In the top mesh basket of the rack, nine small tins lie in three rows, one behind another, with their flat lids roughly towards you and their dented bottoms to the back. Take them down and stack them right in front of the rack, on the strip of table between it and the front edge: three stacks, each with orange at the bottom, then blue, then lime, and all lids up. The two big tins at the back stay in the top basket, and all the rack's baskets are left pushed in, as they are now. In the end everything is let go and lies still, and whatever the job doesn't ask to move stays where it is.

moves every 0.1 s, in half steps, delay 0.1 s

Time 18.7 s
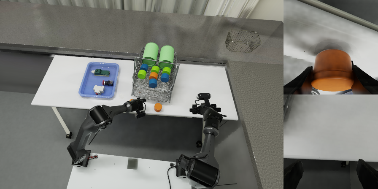C558 R591707359517577562598483494072 L489748386483585550406502465051

L492508494
L493504497
L495502497
L497500496
hold
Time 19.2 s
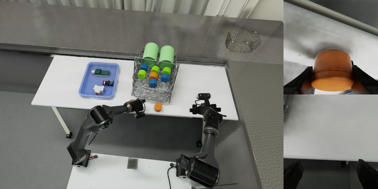C558 R591707359517577562598483494072 L487749385482585549407501464051

hold
hold
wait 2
L500502500500500500506
L500504500
L500506500500500500524
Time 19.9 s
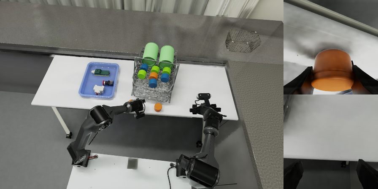C558 R591707359517577562598483494072 L487750385481585549407500463051

L500506500500500500524
L500502500500502500514
L503500499
L509486486
L514470476
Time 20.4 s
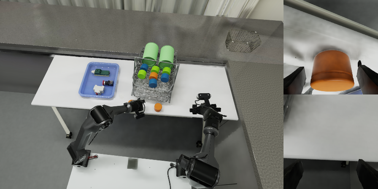C558 R591707359517577562598483494072 L487750385480585548407500463073

L528442465509478478500
L540418459517452455500
L551408469524428432500
L556410480528416418500
L560414496530412410500
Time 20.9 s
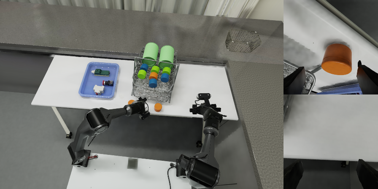C558 R591707359517577562598483494072 L493738378487584553428528437073

L563412504532412406500
L564408511531416404500
L565406513532418402500
L564404515529420398500
L563404517530422397500
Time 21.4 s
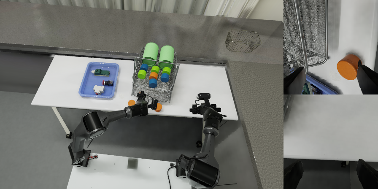C558 R591707359517577562598483494072 L504725379499576565505565424073

L560402518529424394500
L558400521528426391500
L555402524528428391500
L551408527526430390500
L548422534525438397500
